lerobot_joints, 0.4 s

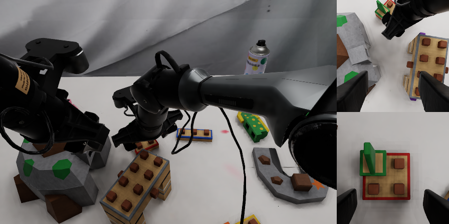R joints 45 130 -102 -11 46 23, 390 59 46, 31 16 -94, 47 -88 1, 75. L joints -36 77 -60 2 57 -14, 255 134 212, 36 -17 -92, -36 -93 3, 57. Camera 27 -15 471, 73 4 -68, 0 -100 -5
{"right_j1.pos": 45.4, "right_j2.pos": 129.5, "right_j3.pos": -101.8, "right_j4.pos": -10.9, "right_j5.pos": 46.5, "right_j6.pos": 23.0, "right_grip.pos": 75, "left_j1.pos": -35.9, "left_j2.pos": 76.8, "left_j3.pos": -60.5, "left_j4.pos": 2.4, "left_j5.pos": 56.9, "left_j6.pos": -14.4, "left_grip.pos": 57}

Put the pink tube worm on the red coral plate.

{"right_j1.pos": 38.9, "right_j2.pos": 125.9, "right_j3.pos": -103.0, "right_j4.pos": -10.0, "right_j5.pos": 50.9, "right_j6.pos": 22.3, "right_grip.pos": 76, "left_j1.pos": -30.4, "left_j2.pos": 86.9, "left_j3.pos": -66.5, "left_j4.pos": 4.8, "left_j5.pos": 54.0, "left_j6.pos": -22.4, "left_grip.pos": 55}
